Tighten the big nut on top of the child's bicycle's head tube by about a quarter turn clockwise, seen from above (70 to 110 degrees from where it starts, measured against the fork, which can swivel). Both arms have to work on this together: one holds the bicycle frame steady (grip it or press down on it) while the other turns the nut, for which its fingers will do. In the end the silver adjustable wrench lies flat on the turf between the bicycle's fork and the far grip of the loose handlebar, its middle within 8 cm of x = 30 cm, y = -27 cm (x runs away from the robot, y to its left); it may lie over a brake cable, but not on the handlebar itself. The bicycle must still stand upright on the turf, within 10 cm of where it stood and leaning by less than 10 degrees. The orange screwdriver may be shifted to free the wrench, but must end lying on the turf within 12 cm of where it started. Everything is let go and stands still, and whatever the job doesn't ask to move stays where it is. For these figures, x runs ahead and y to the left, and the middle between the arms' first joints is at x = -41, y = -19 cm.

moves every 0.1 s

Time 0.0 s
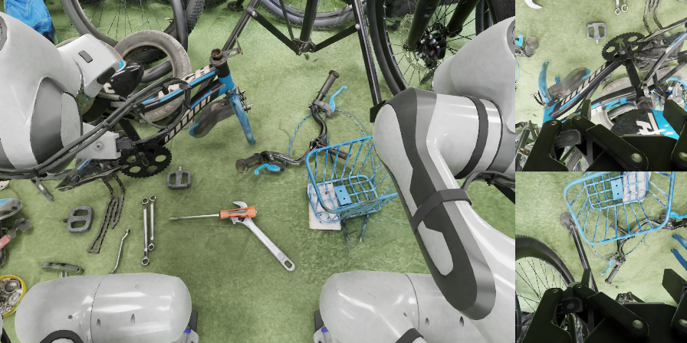C557 R570629365500589547400499502089e553584217 L428628370500588548400499502089e439582220

R495504500499498499463 L499497501500503500500
R491507500498496498463 L499493502500505501500
R480516499496490496466 L498485505499511501500
R471523498494486493477 L497477507498517502500
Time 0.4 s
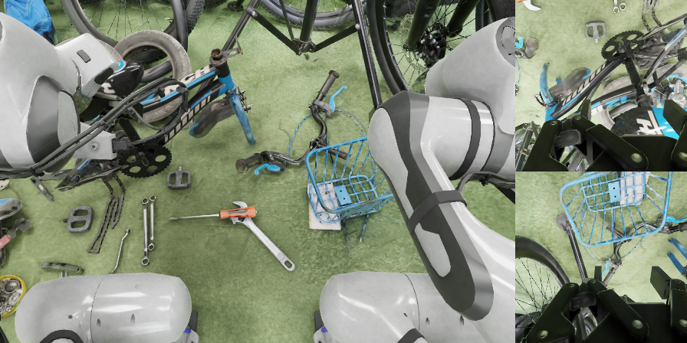C557 R567631365499589545400500499065e554584217 L428627370501588548400498505089e439582220

R477519498495488494487 L498479507498515501500
R475522498494486493500 L498476508497517501500
R474523498494484492500 L498475509496519502500
R476522499494485492500 L498476508496518502500
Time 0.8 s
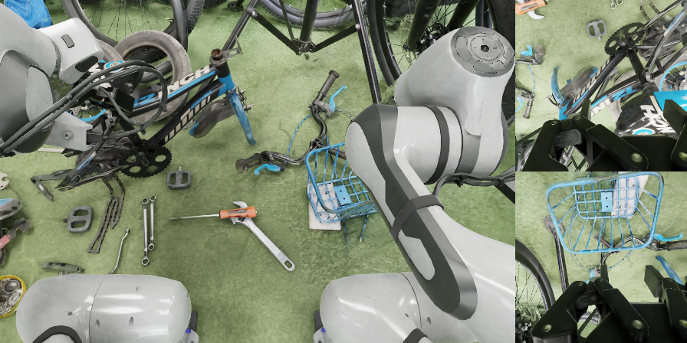C557 R557639364498592539401505484052e559582218 L427621372508588546403497523089e433580223

R473524499493483491500 L497474510496519502500
R471526500493482491500 L496473510496521503500
R476522500494485492500 L496476509497518503500
R474523501494484492500 L495479514497519503500
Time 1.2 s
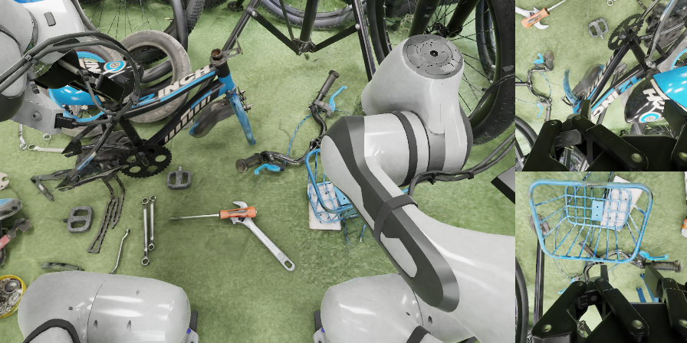C557 R548646362499595532406510468052e562579222 L426614374514589543408495540089e427576228

R473524502494483491500 L495482517497520503500
R475522503495484492500 L495486517497519503500
R473524504495483492500 L494492524496520503500
R471526504495482492500 L493496531496522504500
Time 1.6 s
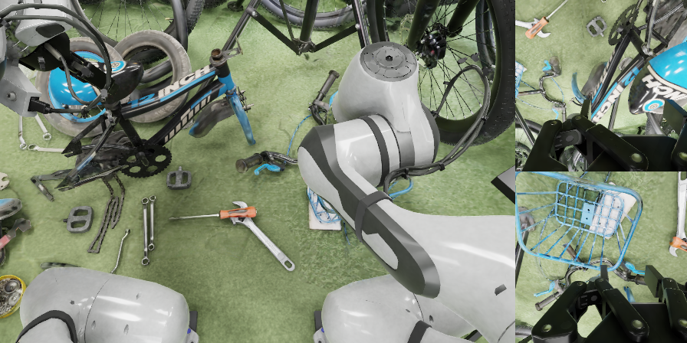C557 R539653361501597526413513453052e565574228 L424611379519590539417494556089e422572235

R476522504496484493500 L494498529496519503500
R473524504495483492500 L494500532496519503500
R471525504495482492500 L494500533496520503500
R473522505495484492500 L495499529497518503500
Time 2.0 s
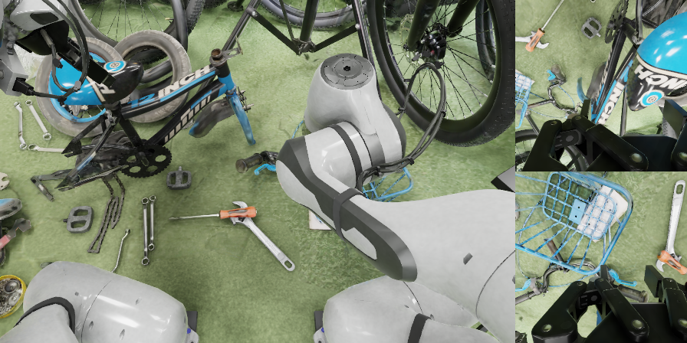C557 R530661360504598521422516439052e566569236 L422613387523592533429493570089e418567247

R470523506494483492500 L495499532497519502500
R468523507494482492500 L495499534496521502500
R472518508495484493500 L497498530497518501500
R470520509494483493500 L496498531497518501500
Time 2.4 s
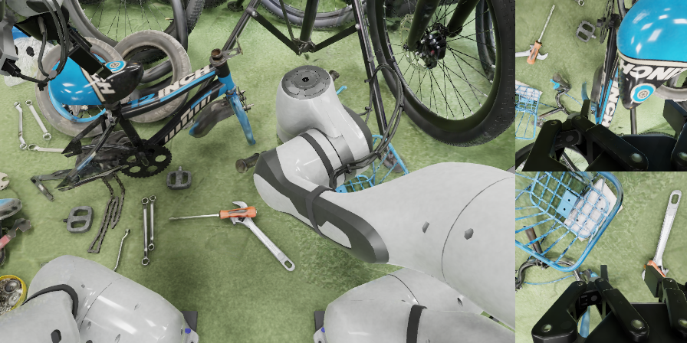C557 R522669358508598516434517427052e564563246 L420615395526593527442493581089e416563259

R468522509494482492500 L497498530497518501500
R470520509494484493500 L498497526497516501500
R467523509494483493500 L498496522497513501500
R464525509493481493500 L499495518498511501500
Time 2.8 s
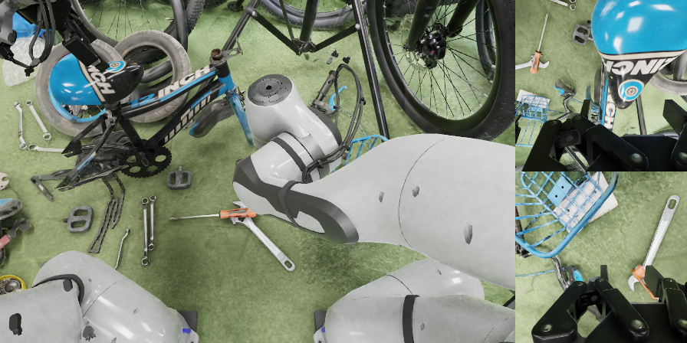C557 R513676358513598511447517417052e559559257 L418616402527594521454493589089e418560269

R469520509494484494500 L500494513498509500500
R466522509494483494500 L501494508499506499500
R464524509493482493500 L501494504499504499500
R467521509494484494500 L502494501499503499500
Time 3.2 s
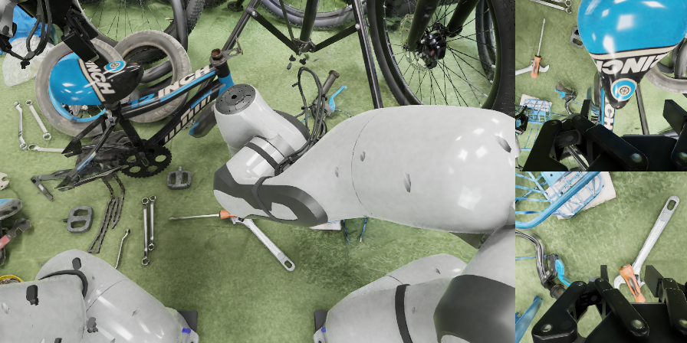C557 R505683357518598508462514409052e553557270 L417616405527594519458493590089e419559274

R464524509493483494500 L503493500499503498500
R462526509493482494500 L503494500499502498500
R468522509494484495500 L502495501
R465524508493484494500 L501497501
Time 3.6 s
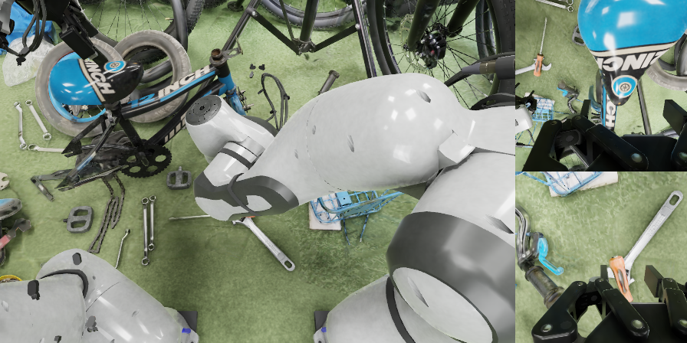C557 R496690357523597505478511403052e546557282 L418615405529594518459495591089e419559274

R465523507493483494500
R467521507493484493500
R470519506493486493500
R475515506494488494500
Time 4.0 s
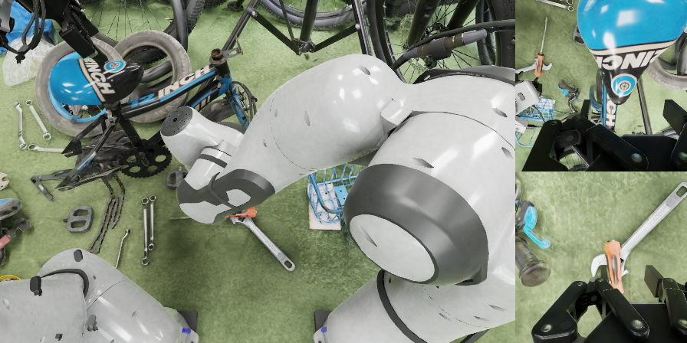C557 R488696356527596504491507401052e540559293 L418614405529594518460495591089e419559275

R479512507495490495500
R483509507496491496500
R487506506497492496500
R489503506497493496500
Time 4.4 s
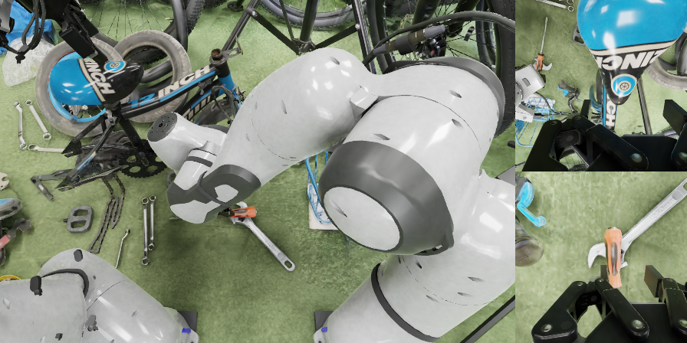C557 R482701356531595502500503400052e535562300 L418614405529594518460495591089e419559275

R491501505497494496500
R491501505498494497500
R491501505498495497500
R492501505498495497500
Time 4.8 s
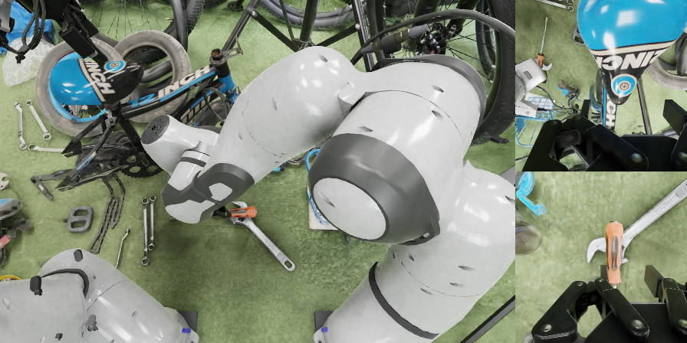C557 R480703356532595502504501400052e533563303 L418614405529594518460495591089e419559275

R494499504498496497500
R496498505499497498500
R497496505500497498500
R498495505500498498500
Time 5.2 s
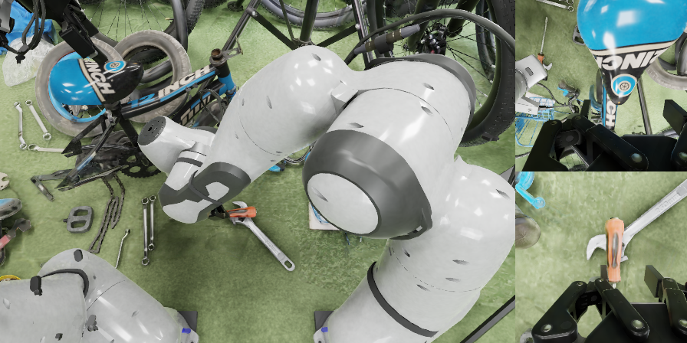C557 R479704356533594502505500400052e532564304 L418614405529594518460495591089e419559275

R499495504
R499495504
R499496504
R499498503
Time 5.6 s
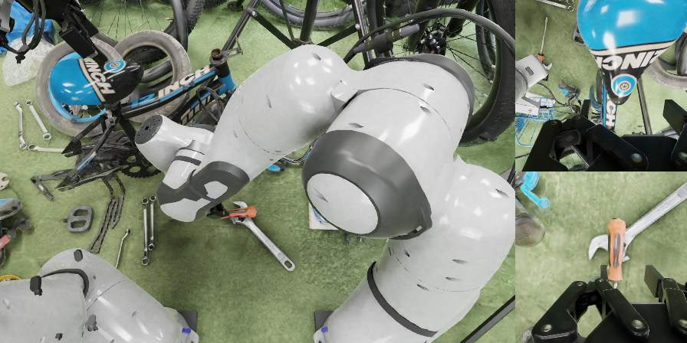C557 R478703357534594502506500400052e532564305 L418614405529594518460495591089e419559275

hold
hold
hold
hold
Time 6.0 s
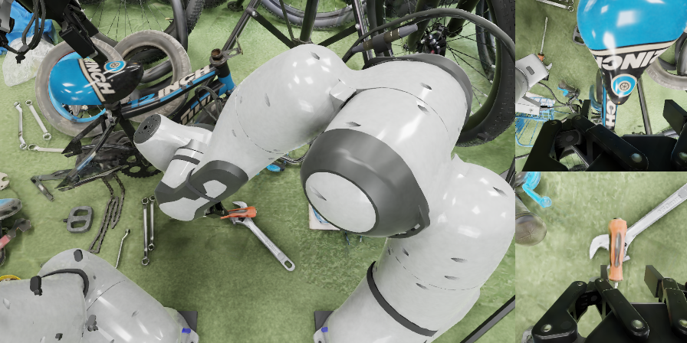C557 R478703358535594502507500400052e532564305 L418614405529594518460495591089e419559275

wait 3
R503504501500500503500
R506508501500500506500
R510518501500501511500
R514526500500502516500
R513522497500502514500
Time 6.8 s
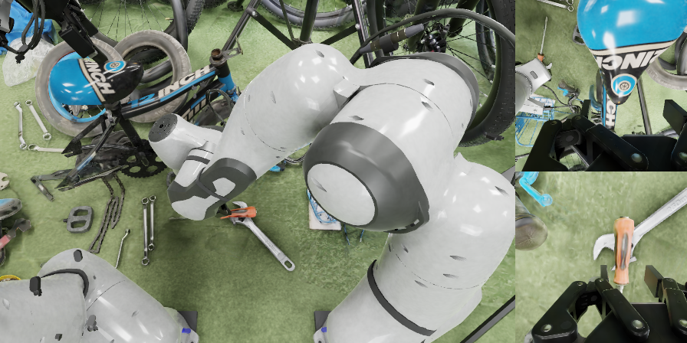C557 R480707360527596502507500400052e533564306 L418614405529594518460495591089e419559275

R512521495500502511500
R508518495500502508500
R505517494500502507500
R504517495500502506500
